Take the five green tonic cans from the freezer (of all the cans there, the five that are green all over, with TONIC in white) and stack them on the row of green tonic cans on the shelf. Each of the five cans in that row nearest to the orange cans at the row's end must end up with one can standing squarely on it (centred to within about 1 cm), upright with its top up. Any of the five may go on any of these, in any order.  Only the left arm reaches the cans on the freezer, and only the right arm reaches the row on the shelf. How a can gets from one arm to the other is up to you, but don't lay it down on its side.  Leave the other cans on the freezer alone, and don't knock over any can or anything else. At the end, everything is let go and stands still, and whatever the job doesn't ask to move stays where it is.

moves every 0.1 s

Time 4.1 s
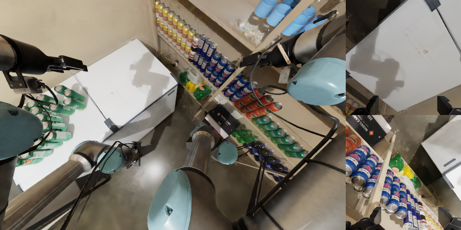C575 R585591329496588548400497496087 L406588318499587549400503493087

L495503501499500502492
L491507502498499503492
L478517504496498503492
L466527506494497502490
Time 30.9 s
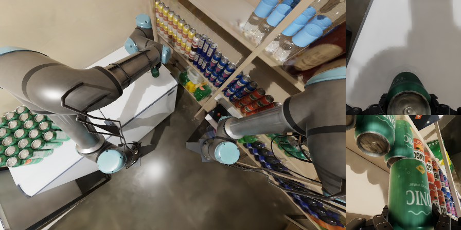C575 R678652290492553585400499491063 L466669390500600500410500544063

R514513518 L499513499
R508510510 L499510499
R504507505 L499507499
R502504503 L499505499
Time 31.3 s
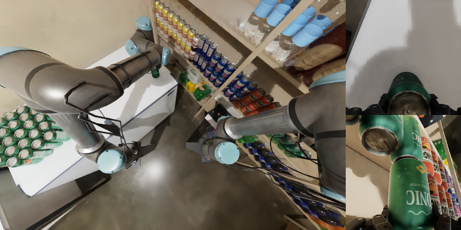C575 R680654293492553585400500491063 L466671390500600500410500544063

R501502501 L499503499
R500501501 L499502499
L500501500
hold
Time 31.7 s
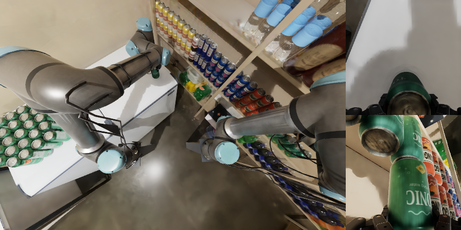C575 R681655293492553585400500491063 L466672390500600500410500544063

hold
hold
R500500500500499500519 L500500500500500500517
R500500500500500500519 L500500500500500500517
R500499500500500500519 L500499500500500500517
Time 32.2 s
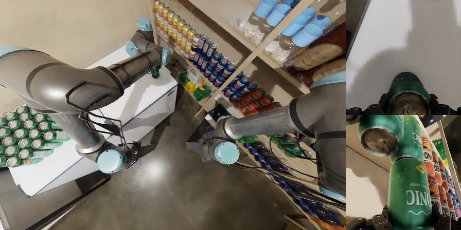C575 R680655294492552585400500491063 L466672390500600500410500544063

R500499499499500500519 L500499500500500500517
R501496494499500500518 L500496500500500500517
R501494489 L500493500
R503484474 L500483500
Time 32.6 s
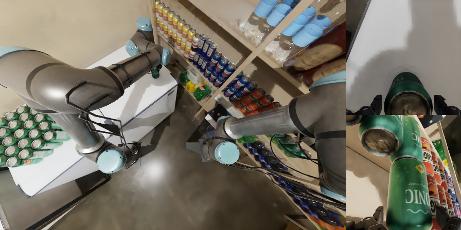C575 R680654292491553584400499490082 L465672390500600499410500544079

R504476461 L500473500
R501470449500498499500 L500457500
R497466442500496499500 L499445500
R479471444500488499500 L492438498
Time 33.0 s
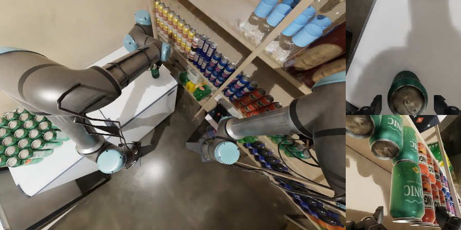C575 R681648282490553584401500489082 L465664390500600499410500544079

R463477448500480500500 L486434496
R438483452501470500500 L472441492
R419488456501462500500 L461449489
R405492473501460500500 L445464484
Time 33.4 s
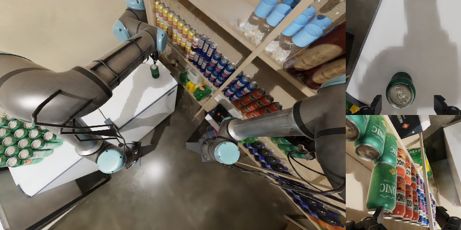C575 R668644270472554580405500468082 L460650389500600499410500545079

R398493489501461500500 L433476481
R399494516501468500500 L424486477
R401496539501474500500 L419493475
R407497559501482500500 L416496475
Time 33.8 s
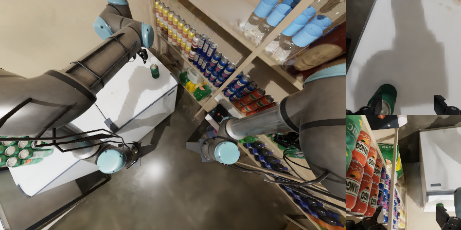C575 R644642272451553569418500442082 L443646384500600499410501545079

R412498572500487500500 L415498475
R415499579500490500500 L414499474
R417500584500493500500 L414500474
R418500585500493500500 L414500474
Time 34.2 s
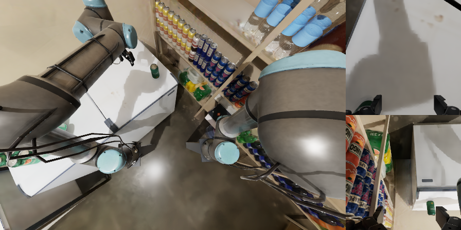C575 R624641291445553564424500435082 L422646378500600499410501545079

R419500586500494500500 L414500474
R419500586500494500500 L414500474
R418500585500494500500 L414500474
R416501583500494500500 L414500474
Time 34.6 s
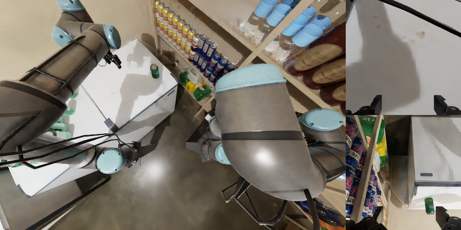C575 R605641312442553561428500431082 L402646372500600499410501545079

R413502582500494500500 L414500474
R410503579501494500500 L414500474
R408504576501494501500 L414500474
R405506572501494501500 L414500474
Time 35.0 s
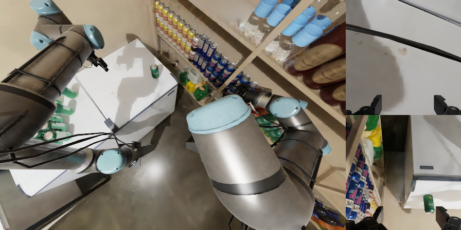C575 R585643331439554558431500428082 L381646367501600499410501545079

R403507569501495501500 L414500474
R403508563501495501500 L414500474
R402509558501495501500 L414500474
R401510553501495501500 L414500474
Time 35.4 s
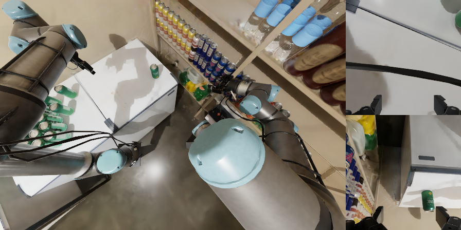C575 R563645347437554556434500425082 L360646361501600499410501545079

R400512550501495501500 L414500474
R397514547500495501500 L413500474
R394516545500495501500 L413501474
R391519542500495501500 L413502474
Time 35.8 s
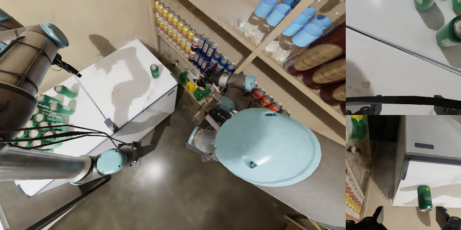C575 R539648359434554553438500422082 L340646355501600500410501545079

R390520541501496501500 L414503474
R389521539501496501500 L415508475
R388522538501496501500 L416513475
R389522538501496501500 L422521477
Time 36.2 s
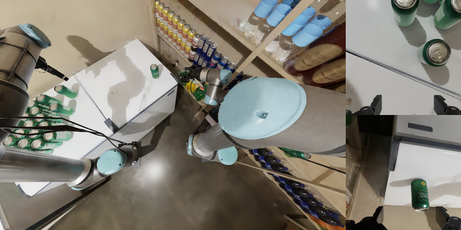C575 R513653370432553550441500420082 L319648349501600500410501545079

R389523537500496500500 L427527478
R399521534500496500500 L439529482
R408519530500497500500 L449529485
R428515523 L462524489
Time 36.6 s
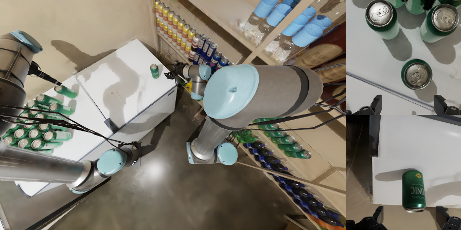C575 R489658378430553548443500418082 L304655344501600499410501544079

R446512518 L473519492
R465508511 L483512495
R480505507 L490507497
R489503503 L494504499
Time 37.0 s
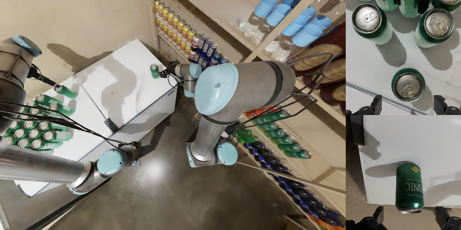C575 R479660382430553548444500417082 L299658343501600499410501545079

R495502501 L497502499
R498501500
hold
hold
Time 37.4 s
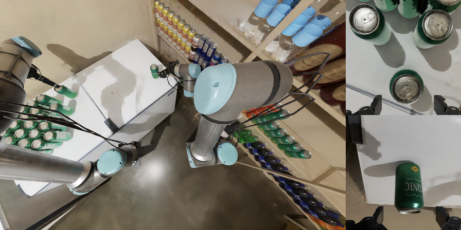C575 R478660382430553548444500417082 L298659343500600500410501544079

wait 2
R495503503 L500503498
R490506505 L498506495
R479514512 L496516493
R469521518 L495525491
R463526522 L496532493
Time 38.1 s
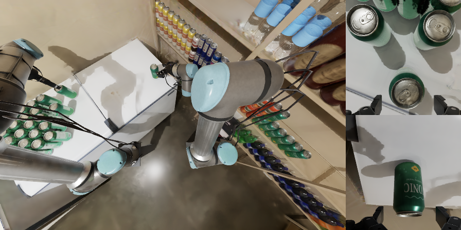C575 R474663384430553548444500417082 L298662341500600500410500544079

R461528525 L497538495
R465525522 L498534497
R470522519 L499530498
R479515513 L499521499
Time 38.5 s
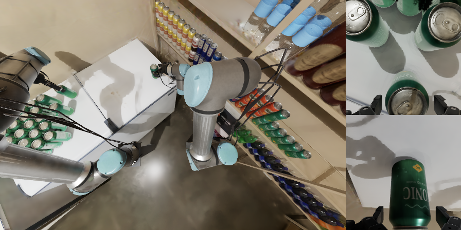C575 R465669390430553548444500417082 L297670340500600500410500544079

R487509508 L500513499
R493505505 L500508499
R497502503 L500504500
R499501501 L500502500
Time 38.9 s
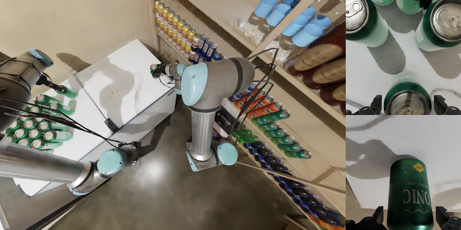C575 R463671391430553548444500417082 L297672340500600500410500544079

hold
hold
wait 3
R500500500500499500460 L500500500500500500460
R500500500500499500460 L500499500500500500460
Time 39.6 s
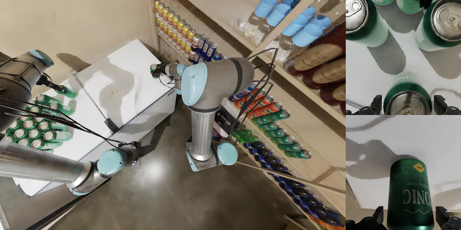C575 R463671391430553548444500417082 L297672340500600500410501544079

R500499500500499500460 L500499500500500500460
hold
R500499501500500500460 L500499500500500500460
R500499501500500500460 L500499500500500500460
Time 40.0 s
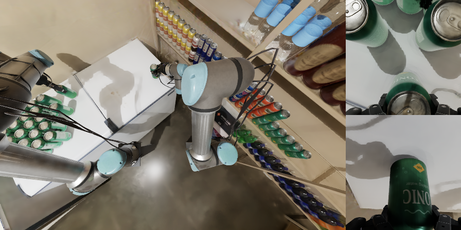C575 R463671391430553547445500417063 L297672340501600499410501544063

R500493501500500500460 L500495500500500500460
R500487500500500500460 L499492500500500500460
R501471500 L499480500
R502455500 L499469501
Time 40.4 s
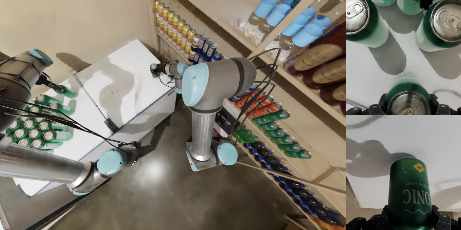C575 R463669391430554547445500417063 L297671340501600499410501544063

R514449495 L500458501
R525447489501501500490 L501450501
R549457479500502500490 L507446503
R569466471500503500490 L514444505
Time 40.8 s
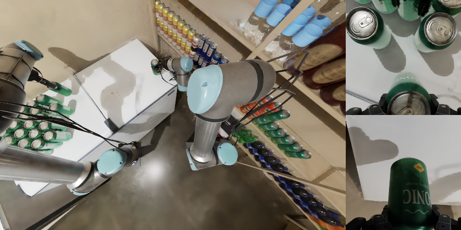C575 R469657389430553547444500417063 L297660340501600499410501544063

R587475464500503500490 L529452509
R599480459500504501490 L543460514
R605483456501504501490 L560473518
R608484455501504501490 L573485522
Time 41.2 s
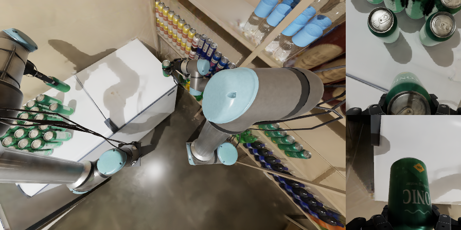C575 R492652380431553549442500419063 L306650343501600499410501544063

R609484454501504500490 L583493524
R610485454501504500490 L588498526
R610485453500504500490 L591500527
R609485452500504500490 L592501527
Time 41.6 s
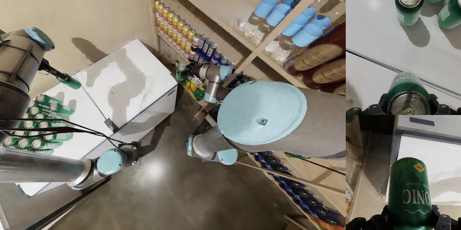C575 R519648370433554552439500421063 L327650349501600499410501544063

R608486450500504501490 L593501527
R606487449501504501490 L593502527
R603489446501505501490 L594502527
R600490445501505501490 L594502527
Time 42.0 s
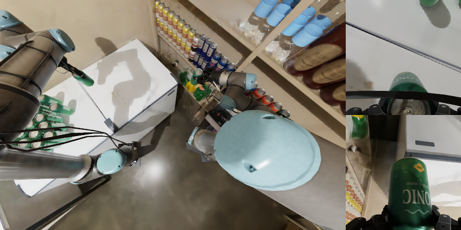C575 R545645358435554554436500423063 L349650356500600499410501544063

R597492441501505501490 L594502527
R596493439501505500490 L594502527
R594494434501505500490 L594502527
R595494431501506500490 L594502527
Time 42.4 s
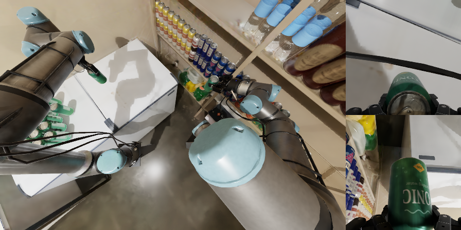C575 R569644344437554556433500426063 L371651362500600499410501544063

R593495426501506500490 L594502527
R591496423501506501490 L594502527
R588498420501506501490 L594502527
R586499417501506501490 L594502527
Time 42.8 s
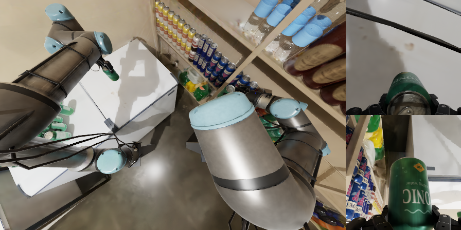C575 R592643326440554560429500429063 L393651369500600499410501544063

R584501415501507501490 L594503528
R583502413501507500490 L594503528
R582504412500507500490 L594503528
R582505411500507500490 L594503528
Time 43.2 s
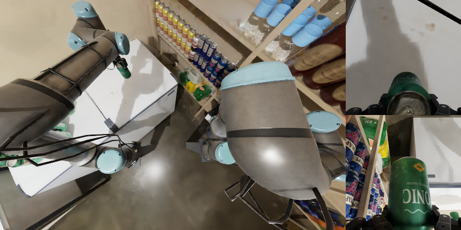C575 R613644306444553564425500434063 L415652375500600499410501544063

R584506413500510500490 L594503528
R586507414500512500490 L594503527
R590508418500518500490 L594504527
R594509422500522500490 L594506527
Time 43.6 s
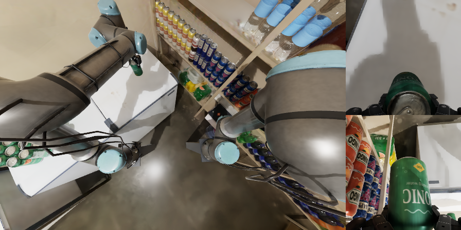C575 R633645286451553569419500442063 L437652382500600499410501544063

R599510428500529500490 L588515525
R602511434500534500490 L583523524
R597511444500537500490 L568530520
R591511453500538500490 L556535516
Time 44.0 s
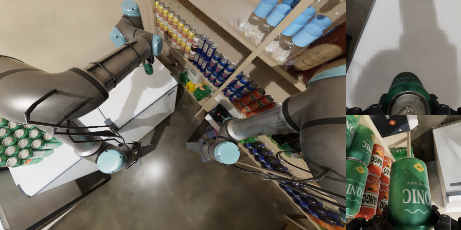C575 R657648270470553579406500465063 L457657388500600499410500544063

R573509464500532500490 L540531512
R556507474500525500490 L528526508
R537505483500516500490 L518518505
R522503490500510500490 L511511503
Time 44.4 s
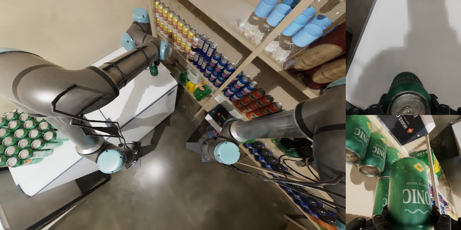C575 R672649263489553584401500487063 L464664390500600499410500544063

R512502495500505500490 L506506502
R506501497 L504503501
R503501499 L502501500
hold
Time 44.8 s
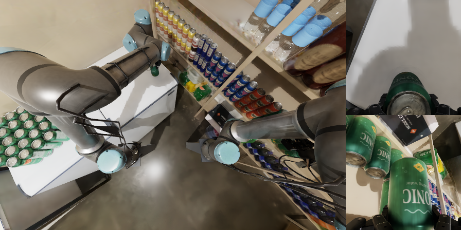C575 R674650262492553584401500490063 L465665390500600499410501544063

hold
hold
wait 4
R504500505 L499501500
R509500509 L500504500
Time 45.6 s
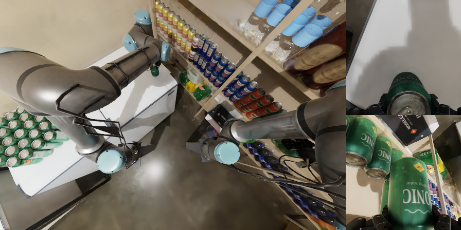C575 R674650262492553584400500490063 L466665390500600499410501545063

R523501522 L500507501
R535502534 L500510501
R544503544 L500512501
R549503551 L500515501
